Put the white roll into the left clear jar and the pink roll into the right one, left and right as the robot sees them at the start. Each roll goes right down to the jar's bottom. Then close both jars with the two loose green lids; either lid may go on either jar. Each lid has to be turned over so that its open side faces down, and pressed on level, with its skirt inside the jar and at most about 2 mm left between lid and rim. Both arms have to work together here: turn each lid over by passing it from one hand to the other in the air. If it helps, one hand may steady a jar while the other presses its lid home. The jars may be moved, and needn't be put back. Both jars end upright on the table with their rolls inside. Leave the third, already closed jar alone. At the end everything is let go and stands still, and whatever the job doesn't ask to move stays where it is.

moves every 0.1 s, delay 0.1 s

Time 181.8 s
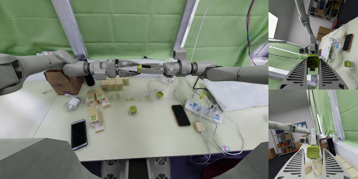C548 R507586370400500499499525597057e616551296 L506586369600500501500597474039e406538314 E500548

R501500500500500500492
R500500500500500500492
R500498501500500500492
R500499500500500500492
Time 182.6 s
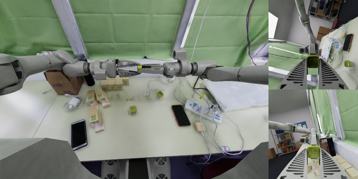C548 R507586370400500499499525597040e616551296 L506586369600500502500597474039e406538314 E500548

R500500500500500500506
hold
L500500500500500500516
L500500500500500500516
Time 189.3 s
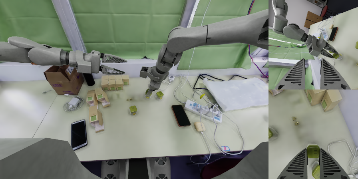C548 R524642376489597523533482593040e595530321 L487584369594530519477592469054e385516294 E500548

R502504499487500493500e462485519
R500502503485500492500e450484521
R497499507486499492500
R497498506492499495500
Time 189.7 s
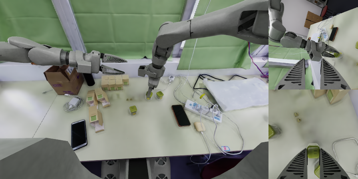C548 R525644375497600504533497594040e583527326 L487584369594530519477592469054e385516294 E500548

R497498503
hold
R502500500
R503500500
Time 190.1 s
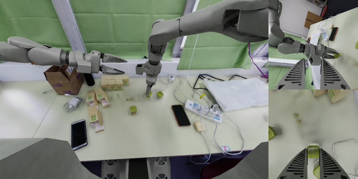C548 R524644376500600500532501595040e575526328 L487584369594530519477592469054e385516294 E500548

R502500500
R502500500
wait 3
R500493500
R499485499
R488481494
R476479487
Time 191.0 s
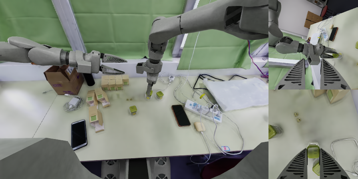C548 R524640376500600500532500595040e575524328 L487584369594530519477592469054e385516294 E500548

R469490483
R467500482e480496503
R473506483e482495502
R481514495
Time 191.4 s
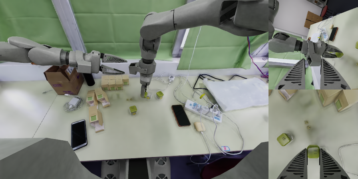C548 R514638369500600499532501595040e570523329 L487584369594530519477592469054e385516294 E500548

R487527497
R492531495
R495527496
R497518500e495504500
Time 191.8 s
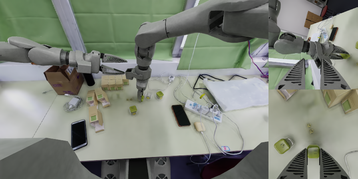C548 R510646367500600499532500595040e566527329 L487584369594530519477592469054e385516294 E500548

R497512500e496498500
R494502502501500501518
R496499502501500501518
R497500502501500501513
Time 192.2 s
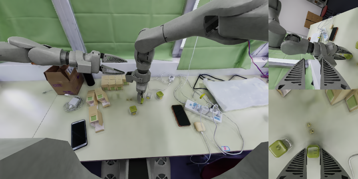C548 R510650367501600499532500595050e565528329 L487584369594530519477592469054e385516294 E500548

R497500501
R498500500
R498500499
R498500500
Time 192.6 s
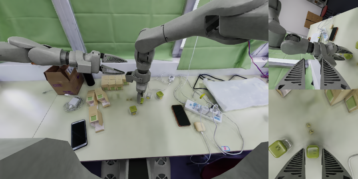C548 R510650367500600500532500595057e565527329 L487584369594530519477592469054e385516294 E500548

R498487500
R499475500
R500467502
R501467501
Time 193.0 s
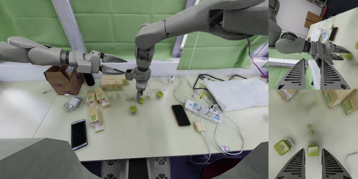C548 R509645367500600500532500595057e566524329 L487584369594530519477592469054e385516294 E500548

R500479500
R501492500e498490500
R500498498e497495500
hold
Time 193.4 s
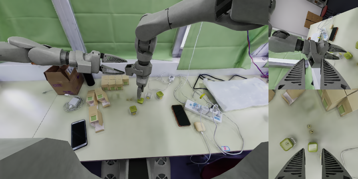C548 R509638368500600500532500595057e567519329 L487584369594530519477592469054e385516294 E500548

R498499499
R498499499
R500500499
hold
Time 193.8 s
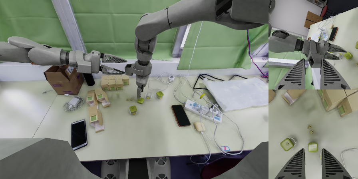C548 R509638367500600500532500595057e567518329 L487584369594530519477592469054e385516294 E500548

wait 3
R501506500
R501513499
R502523499
R504530500
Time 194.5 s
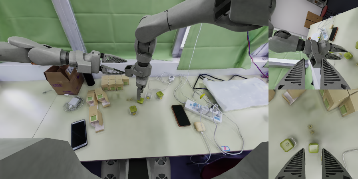C548 R509641367499600500532500595057e567520329 L487584369594530519477592469054e385516294 E500548

R503528499
R502523499e493510500
R501516500e493506500
R498510501
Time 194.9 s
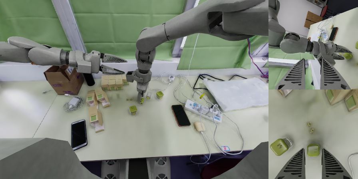C548 R510650367500600500532500595057e566525329 L487584369594530519477592469054e385516294 E500548

R500506500500500499495
R501504500500500499495
R502502500500500499492
R503502500500500499492
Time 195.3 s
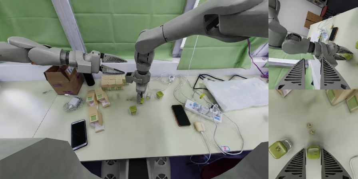C548 R509651367500600500532500595051e565526329 L487584369594530519477592469054e385516294 E500548

R503502500500500499492
R503502500500500500492
R502502500500500500492
R501501499500500500492
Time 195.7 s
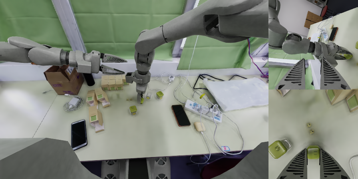C548 R509652367500600500532500595041e565526329 L487584369594530519477592469054e385516294 E500548

R501501499500500500495
R501501499500500500495
R501501499499500500506
hold
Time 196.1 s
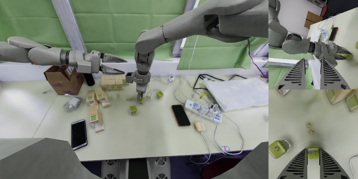C548 R510652367500600500532500595040e565526329 L487584369594530519477592469054e385516294 E500548

R501492500
R500484500
R504470501
R505460501
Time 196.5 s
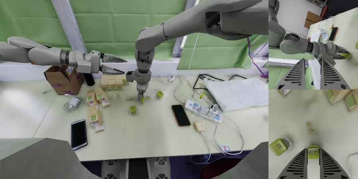C548 R511648367501600499531500595040e566523329 L487584369594530519477592469054e385516294 E500548

R518468506
R528481509
R527490509
R521493507
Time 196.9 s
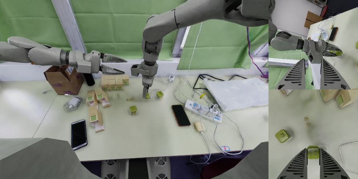C548 R519639368501600499532501595041e572516328 L487584369594530519477592469054e385516294 E500548

R521496507
R520497506
R515496505
R511496504
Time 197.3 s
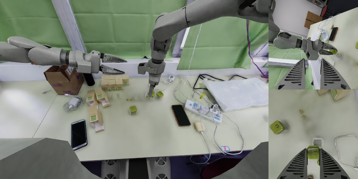C548 R528638371501600499532501595041e578514327 L487584369594530519477592469054e385516294 E500548

R506497504
R505498503
R505498503
R505498502
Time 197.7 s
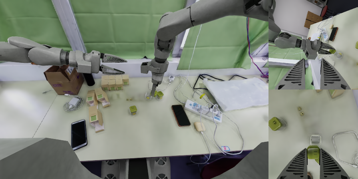C548 R531638372501600499532501595041e581513326 L487584369594530519477592469054e385516294 E500548

R504498502
R503498502
R503498502
R503498502
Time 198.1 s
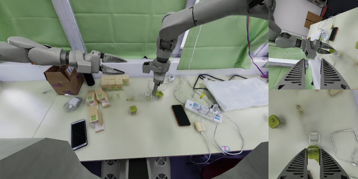C548 R533637372501600499532501595041e582512326 L487584369594530519477592469054e385516294 E500548

R502498501
R500498501
R499498501
R498498501
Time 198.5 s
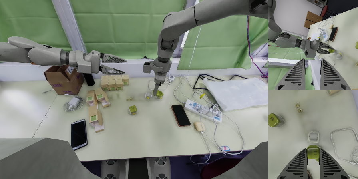C548 R535637373501600499532501595041e583512326 L487584369594530519477592469054e385516294 E500548

R498498501
R498498501
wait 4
R494501502504501502500
R489503504507501503500
R482506506511500506500
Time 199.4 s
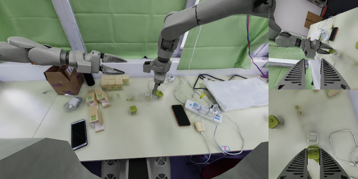C548 R533637374499600503532497595041e585512325 L487584369594530519477592469054e385516294 E500548

R478507507514500507500
R484506503509500505500
R488505501506500504500
R487504503507500504500
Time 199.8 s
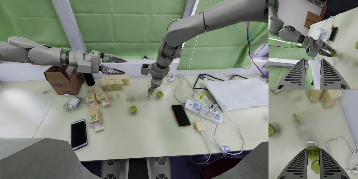C548 R526639377492598518532485593041e591515323 L487584369594530519477592469054e385516294 E500548

R492507499504501503500
R498509496
R500507497
R501504496e503507498
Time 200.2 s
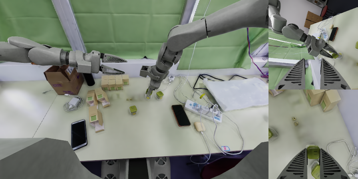C548 R524641377489597523533482592041e593517322 L487584369594530519477592469054e385516294 E500548

R502503495e505506498
R504503495
R503502496
R503503497
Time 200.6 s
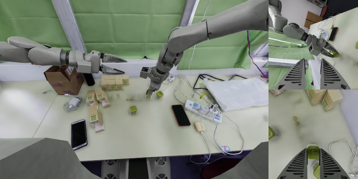C548 R524642375488597523534482592041e594519322 L487584369594530519477592469054e385516294 E500548

R503504497498500499500
R503505498492500496500
R503505500487500492500
R500503504485500491500
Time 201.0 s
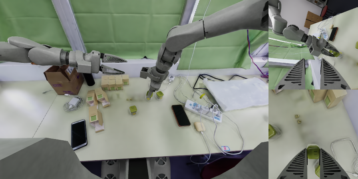C548 R525643374491598515533488594041e590519323 L487584369594530519477592469054e385516294 E500548

R497503504485499492500
R499503503492500495500
R500502501498500497500
R502502498
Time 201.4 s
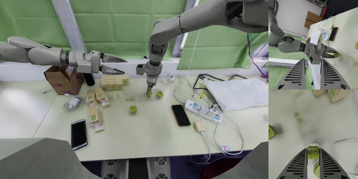C548 R524644375499600500532500595041e575520328 L487584369594530519477592469054e385516294 E500548

R502501498
R502502499
R502502499
R502501499
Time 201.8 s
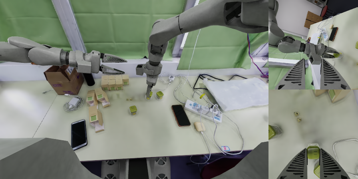C548 R524644375500600500532500595041e574520328 L487584369594530519477592469054e385516294 E500548

hold
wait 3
R500502500
R500504500
R499506500
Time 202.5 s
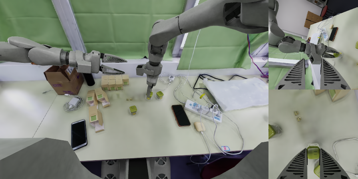C548 R525644375501600500532500595041e574520328 L487584369594530519477592469054e385516294 E500548

R499506501
R499504501
R499503501
R499502501500500501515
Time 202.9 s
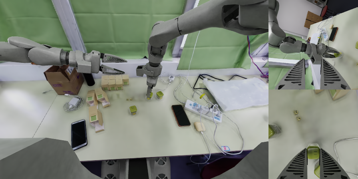C548 R525645375501600500533500595040e574521328 L487584369594530519477592469054e385516294 E500548

R499502501500500501515
R499502501500500500510
hold
hold
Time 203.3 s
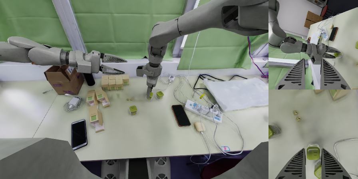C548 R525646375501600500533500595053e574521328 L487584369594530519477592469054e385516294 E500548

hold
hold
R500493501
R500486500
R504472499
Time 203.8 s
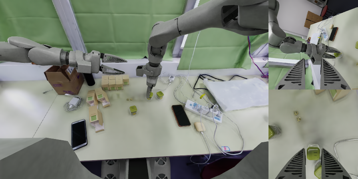C548 R525645375501600500532500595053e574520328 L487584369594530519477592469054e385516294 E500548

R506461497
R510456497
R515457495
R513467496
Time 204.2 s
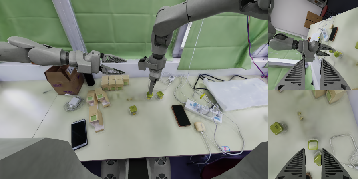C548 R528632374501600499532500595053e578511327 L487584369594530519477592469054e385516294 E500548

R511476497
R506488498
R503495499
R502499499
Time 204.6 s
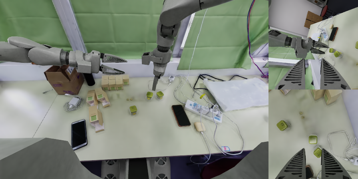C548 R531624373500600500532500595053e582505325 L487584369594530519477592469054e385516294 E500548

R501500498
R501500499
hold
hold
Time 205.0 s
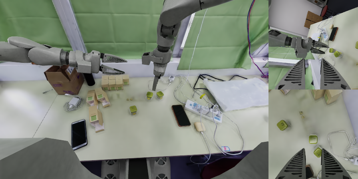C548 R531624373500600500532500595053e582505325 L487584369594530519477592469054e385516294 E500548

hold
hold
hold
hold
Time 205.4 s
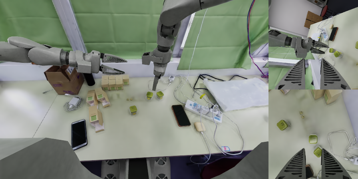C548 R532624373501600500532500595053e582505325 L487584369594530519477592469054e385516294 E500548

hold
hold
hold
hold
